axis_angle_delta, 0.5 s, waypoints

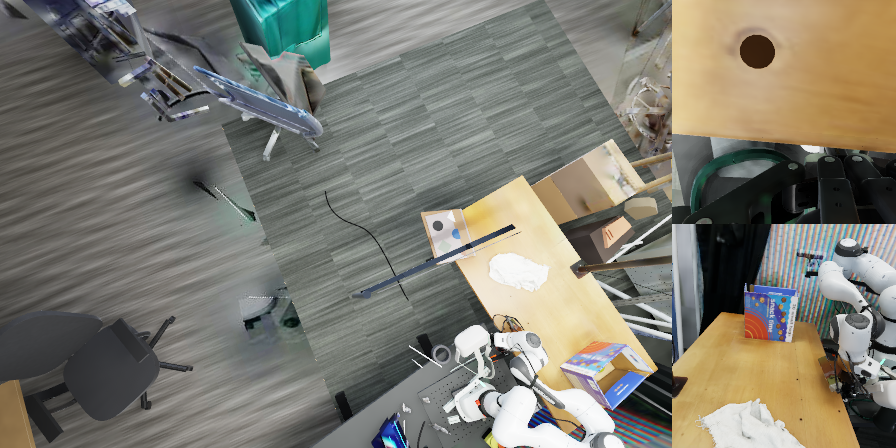R 169 198 -68, -23 -7 -97, 22 -98 2, 0. Camera -487 756 2015, 8 18 -98, 91 -41 0

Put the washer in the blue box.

position: 1.8 2.1 -0.4; rotation: 0.10 -0.52 -0.85 8.4
